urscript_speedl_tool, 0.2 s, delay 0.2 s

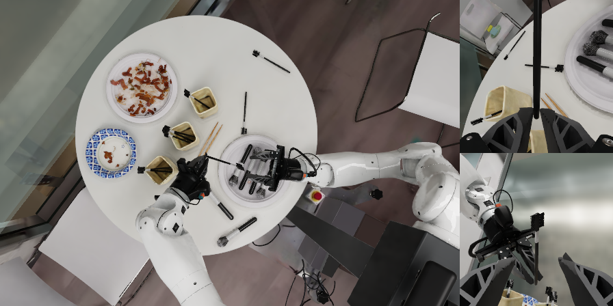R 62 896 12, -88 -47 7, 17 -19 97, 42. L -75 925 37, 40 61 68, 29 62 -73, 5. Camera 1112, 0 100 6, 100 0 0

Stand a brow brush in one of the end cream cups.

speedl(in_tool([0.002, 0.008, 0.111, 0.00, 0.00, 0.00]), a=5) # right
rq_move(102) # right
speedl(in_tool([0.000, 0.004, 0.003, 0.00, 0.00, 0.00]), a=5) # left
rq_move(255) # left
